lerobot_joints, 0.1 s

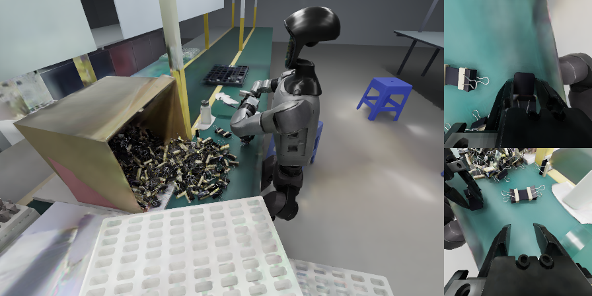R joints 9 -65 -3 23 33 -11 69, 197 -289 74, 40 62 -67, 83 -56 -2, 39. L joints -74 -12 -77 13 -40 73 -17, 140 -154 34, -6 -32 -94, -96 29 -4, 34. Camera 87 655 586, 17 -77 -61, -98 -22 0
{"right_j1.pos": 9.4, "right_j2.pos": -64.8, "right_j3.pos": -3.4, "right_j4.pos": 22.8, "right_j5.pos": 32.7, "right_j6.pos": -10.5, "right_j7.pos": 69.1, "right_grip.pos": 47, "left_j1.pos": -73.7, "left_j2.pos": -12.4, "left_j3.pos": -77.5, "left_j4.pos": 13.1, "left_j5.pos": -40.3, "left_j6.pos": 73.4, "left_j7.pos": -17.3, "left_grip.pos": 41}

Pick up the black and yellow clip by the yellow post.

{"right_j1.pos": 8.2, "right_j2.pos": -65.8, "right_j3.pos": -1.8, "right_j4.pos": 12.3, "right_j5.pos": 34.0, "right_j6.pos": 2.4, "right_j7.pos": 59.1, "right_grip.pos": 56, "left_j1.pos": -71.8, "left_j2.pos": -8.6, "left_j3.pos": -69.7, "left_j4.pos": 2.4, "left_j5.pos": -42.6, "left_j6.pos": 81.2, "left_j7.pos": -11.9, "left_grip.pos": 0}
